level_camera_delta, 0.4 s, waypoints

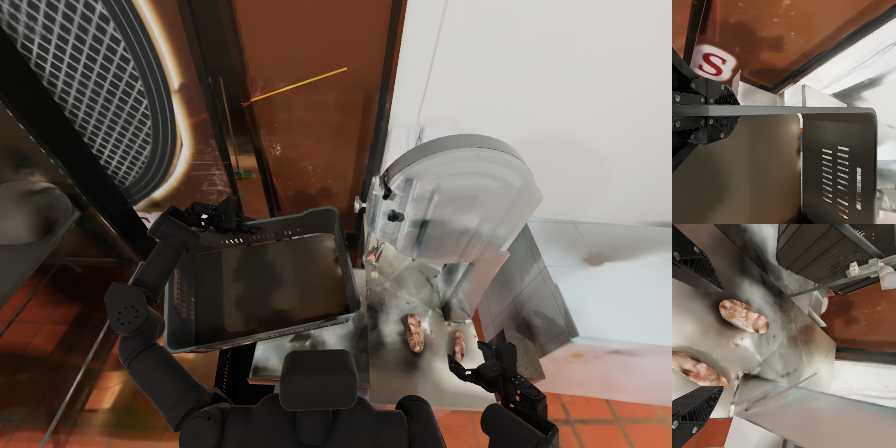R 396 932 319, -30 58 76, 94 3 35, 108. L -292 824 721, 67 66 35, 19 30 -94, 11. Camera 1602, 0 74 67, 100 0 0

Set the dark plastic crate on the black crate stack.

L502480503505500499489
